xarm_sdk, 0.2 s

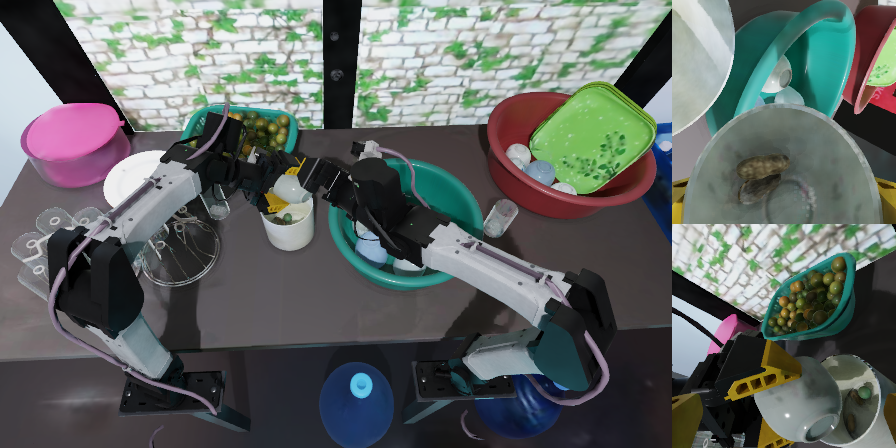R 334 -28 295, 81 51 -30, 16 -68 -72, 93. L 366 47 225, 18 -79 -59, 39 -50 78, 72. Camera -147 -27 854, 55 -3 -84, -4 -100 0
right.set_servo_cartesian([334.3, -28.1, 295.3, -112.7, -39.1, -42.8])
right.set_gripper_position(844)
left.set_servo_cartesian([366.1, 46.9, 224.6, 127.3, 12.5, 22.4])
left.set_gripper_position(650)

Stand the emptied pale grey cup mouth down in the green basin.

right.set_servo_cartesian([334.4, -28.2, 295.3, -112.7, -39.1, -42.8])
right.set_gripper_position(849)
left.set_servo_cartesian([370.6, 45.3, 217.1, 128.0, 28.5, 24.1])
left.set_gripper_position(286)
